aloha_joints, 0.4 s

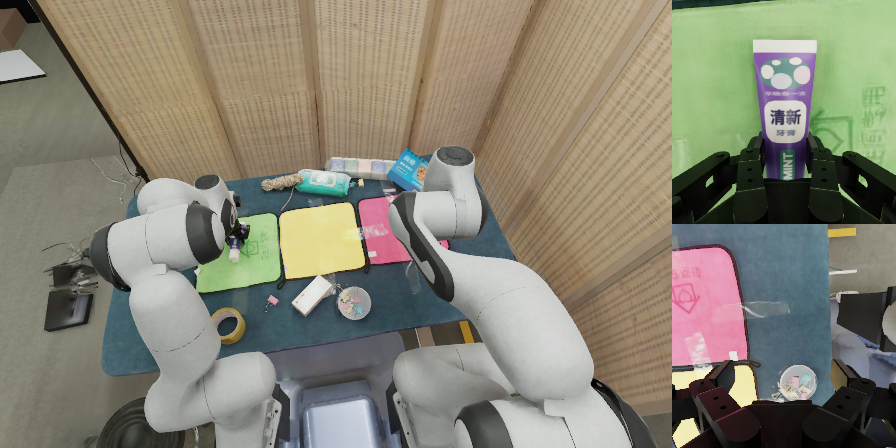R joints 0 -40 -1 -153 0 113 45, 332 -253 306, -1 1 -100, -100 1 1, 85. L joints 13 25 -5 -128 5 152 -41, 535 324 37, -1 0 -100, 2 -100 0, 32. Camera -138 -8 1153, 54 -2 -84, -6 -100 -2
[0.225, 0.434, -0.080, -2.239, 0.082, 2.660, -0.724, 0.38, 0.006, -0.690, -0.019, -2.676, -0.004, 1.975, 0.786, 1.00]

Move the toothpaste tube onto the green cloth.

[0.235, 0.465, -0.076, -2.241, 0.085, 2.699, -0.699, 0.00, 0.006, -0.690, -0.019, -2.676, -0.004, 1.975, 0.786, 1.00]
